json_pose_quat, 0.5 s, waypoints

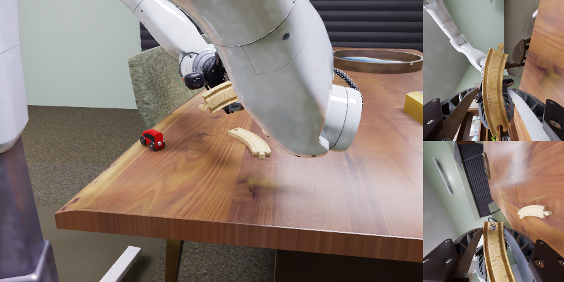R 486 69 163, 21 97 -12, -24 -7 -97, 38. L 416 72 166, 7 -100 -1, 12 2 -99, 55. Camera 226 -636 336, 18 92 -35, 98 -19 0
{"right": {"position": [0.486, 0.069, 0.163], "rotation": [0.664, -0.730, 0.160, 0.002], "gripper": 0.038}, "left": {"position": [0.416, 0.072, 0.166], "rotation": [0.068, 0.020, 0.710, -0.700], "gripper": 0.055}}

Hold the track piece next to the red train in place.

{"right": {"position": [0.480, 0.052, 0.155], "rotation": [0.591, -0.804, -0.010, -0.061], "gripper": 0.000}, "left": {"position": [0.420, 0.143, 0.156], "rotation": [0.034, -0.148, 0.745, -0.650], "gripper": 0.056}}
